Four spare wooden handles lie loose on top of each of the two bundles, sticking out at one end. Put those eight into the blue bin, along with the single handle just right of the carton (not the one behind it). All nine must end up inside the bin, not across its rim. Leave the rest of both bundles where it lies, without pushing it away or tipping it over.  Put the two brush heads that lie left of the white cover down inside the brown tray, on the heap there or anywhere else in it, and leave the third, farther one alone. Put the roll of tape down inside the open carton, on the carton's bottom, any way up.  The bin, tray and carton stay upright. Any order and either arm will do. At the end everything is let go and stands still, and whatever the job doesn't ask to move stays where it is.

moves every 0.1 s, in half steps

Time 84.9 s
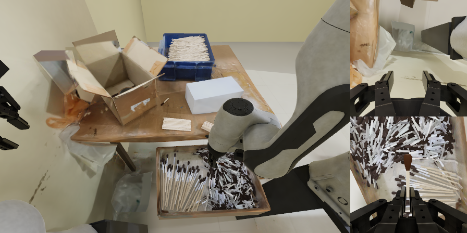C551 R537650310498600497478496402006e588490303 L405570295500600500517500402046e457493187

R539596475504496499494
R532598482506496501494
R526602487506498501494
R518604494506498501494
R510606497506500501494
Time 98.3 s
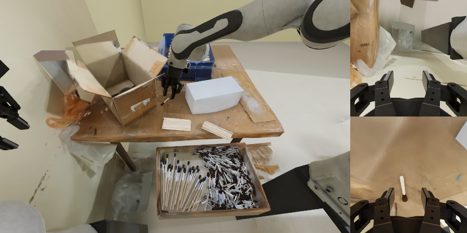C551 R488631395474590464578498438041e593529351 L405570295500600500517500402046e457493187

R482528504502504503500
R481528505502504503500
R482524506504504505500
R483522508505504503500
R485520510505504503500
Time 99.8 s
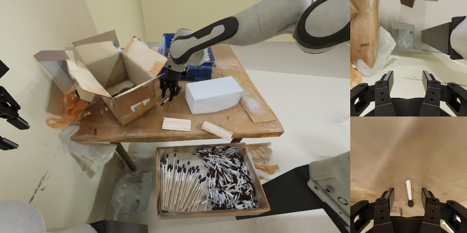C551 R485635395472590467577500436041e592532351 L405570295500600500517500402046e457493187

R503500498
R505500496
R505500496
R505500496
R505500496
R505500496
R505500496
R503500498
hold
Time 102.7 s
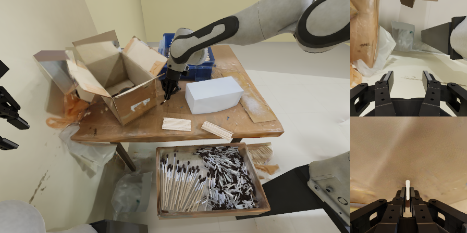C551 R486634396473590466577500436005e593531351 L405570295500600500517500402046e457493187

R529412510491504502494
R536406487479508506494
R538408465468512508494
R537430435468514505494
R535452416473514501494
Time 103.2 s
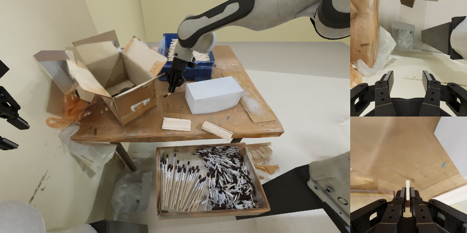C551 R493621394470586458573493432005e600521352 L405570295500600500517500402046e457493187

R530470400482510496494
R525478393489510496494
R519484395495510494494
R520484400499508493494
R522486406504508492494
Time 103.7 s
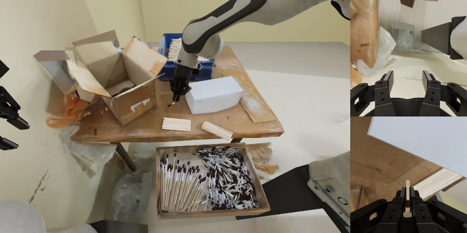C551 R499621375474585454570484431005e604509348 L405570295500600500517500402046e457493187

R520488410505508491494
R519490411508508491494
R516492411508508491494
R517494412511506491494
R521494414511506491494
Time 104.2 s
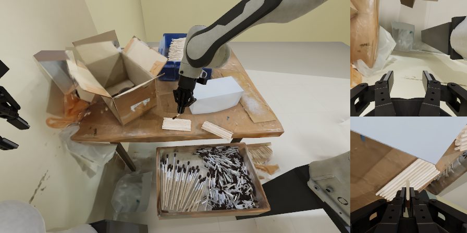C551 R505622357481589458567480429005e604500340 L405570295500600500517500402046e457493187

R525498419509506493494
R532500424509506493494
R535504429511506494494
R538506432512506496494
R540506435510504497494
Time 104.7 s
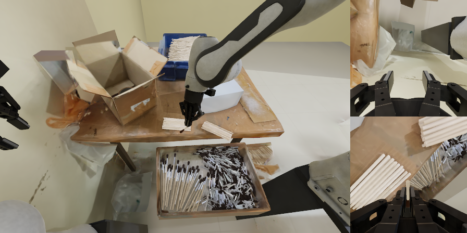C551 R513626342488592463565479427005e605492333 L405570295500600500517500402046e457493187

R543506435510504497494
R544508440509504498494
R545508441510504500494
R545510444510504500494
R546510446510504503494
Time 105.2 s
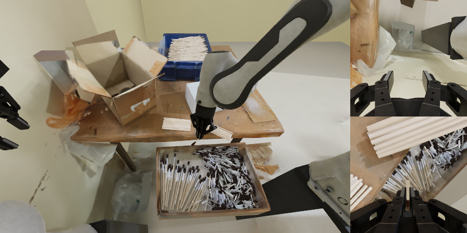C551 R526632330492594468564480426005e606487327 L405570295500600500517500402046e457493187

R547512447510504503494
R548512451508504504494
R551514455508504504494
R550514457508504504494
R550516460508504504494
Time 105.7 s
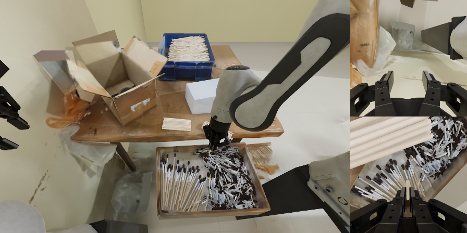C551 R540638319494596471564482425005e607485323 L405570295500600500517500402046e457493187

R549518461508504504494
R545522464508502504494
R544526465508502504494
R540534466507502505494
R538540467507502505494
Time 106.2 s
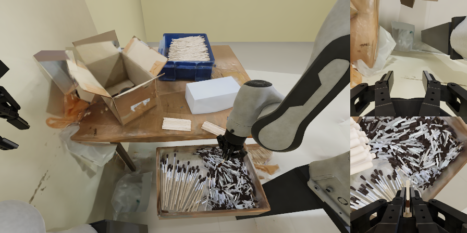C551 R554644311494597475564484425005e606485323 L405570295500600500517500402046e457493187

R534554468507502505494
R530566471505504503494
R524578473
R521586475
R515594480502504503494
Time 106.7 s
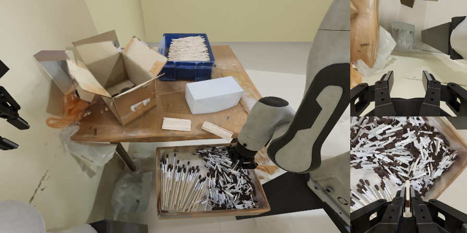C551 R564653304494597478564487424005e599492327 L405570295500600500517500402046e457493187

R510600484
R507608489
R501614494504498502494
R490616503
R479614509
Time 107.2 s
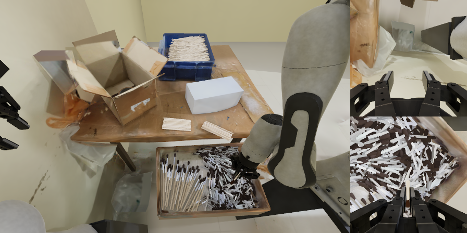C551 R571668300494598479562487423005e588508334 L405570295500600500517500402046e457493187

R474600513
R471588515
R472578517
R472568520504496505494
R475560520505496503494
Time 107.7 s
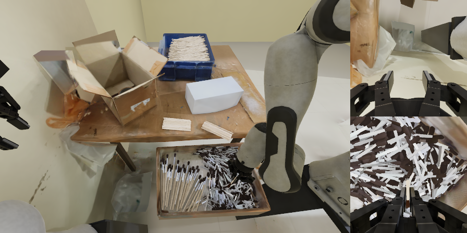C551 R570678299494597478562486423005e583521338 L405570295500600500517500402046e457493187

R475552520505496503494
R476548519505496503494
R476548519505496503494
R478548517505496503494
R479550519505496503494
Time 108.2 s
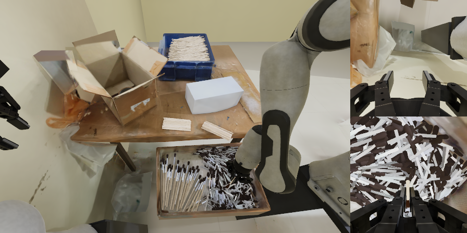C551 R570682299494597478562486423005e582525339 L405570295500600500517500402046e457493187

R479546519505496503494
R479540519505496503494
R479534519505496503494
R479532519507496505494
R479530519507496505494
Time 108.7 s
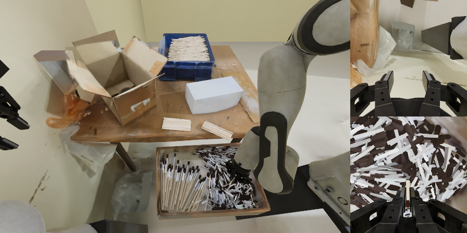C551 R570683300494597478562486423005e581527339 L405570295500600500517500402046e457493187

R479530519505496503494
R481528515504496502494
R486520511
R492512506
R497502502
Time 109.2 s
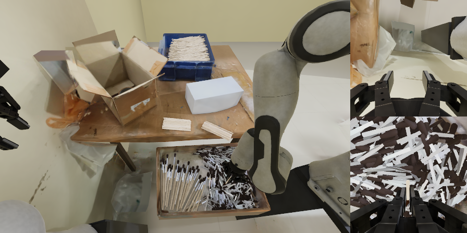C551 R567688302493598480564489424005e579530339 L405570295500600500517500402046e457493187

R501496502
R503492500
R503492500
R503492500
R503492500
R503492500
R503492500
R503492500
R503492500
R503492500500500500524
R501494502500500500524
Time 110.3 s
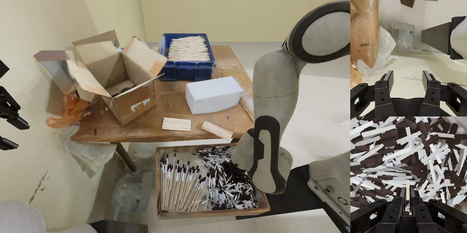C551 R567688302493598480564489424011e579531338 L405570295500600500517500402046e457493187

R501494502500500500524
R500496500500502500514
hold
hold
hold
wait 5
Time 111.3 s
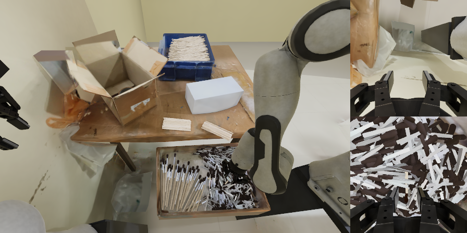C551 R567687302493598480563489424029e580529338 L405570295500600500517500402046e457493187

R500484500
R500464500
R500440500
R501420502
R502406503
R505400503
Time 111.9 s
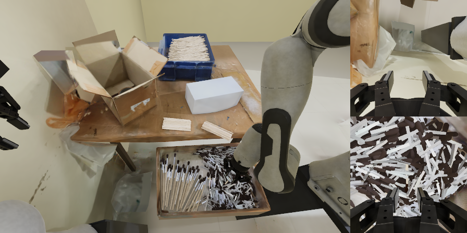C551 R566677302492598481564491423029e583520337 L405570295500600500517500402046e457493187

R508398501
R508398501
R510400500
R509402498
R508412501
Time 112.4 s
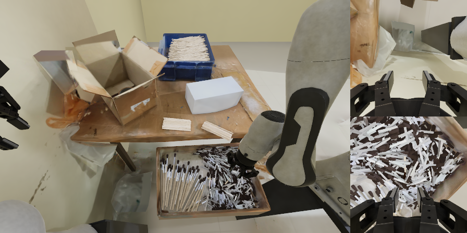C551 R566661302492598480564490424029e591501331 L405570295500600500517500402046e457493187

R508418501
R508432501
R508444501
R506462501
R504478499
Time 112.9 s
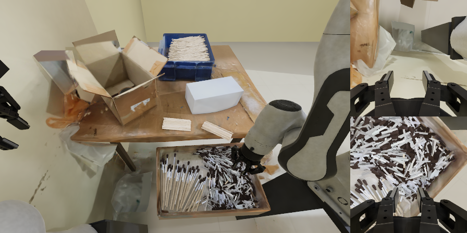C551 R567650302492598481564490424029e600490325 L405570295500600500517500402046e457493187

R503490498
R501496494
R499496496
R498496494
R498496497
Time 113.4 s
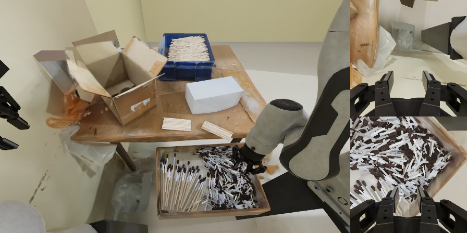C551 R568650302493598480563489423029e601488324 L405570295500600500517500402046e457493187

R494496499
R494496502
R494498502
R496500501
R496500501
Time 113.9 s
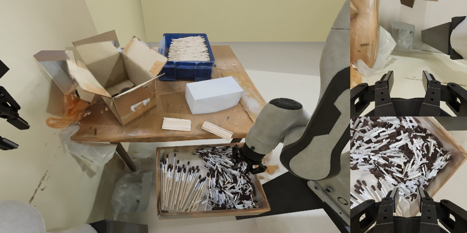C551 R567649302493598480563489423029e602488323 L405570295500600500517500402046e457493187

hold
hold
hold
hold
hold
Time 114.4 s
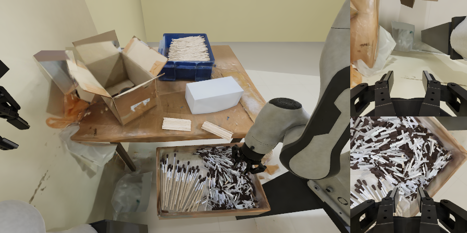C551 R567649302493598480563489423029e602488323 L405570295500600500517500402046e457493187

hold
hold
hold
hold
hold
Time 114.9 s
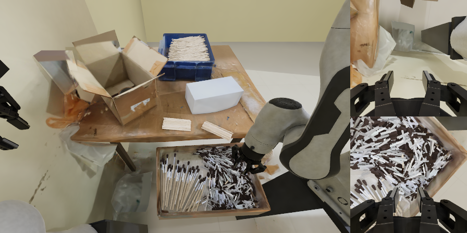C551 R567649302493598480563489423029e602488323 L405570295500600500517500402046e457493187

hold
hold
hold
hold
hold
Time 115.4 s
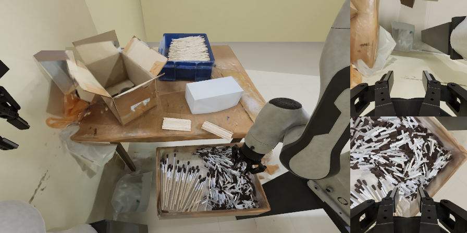C551 R567649302493598480563489423029e602488323 L405570295500600500517500402046e457493187

done
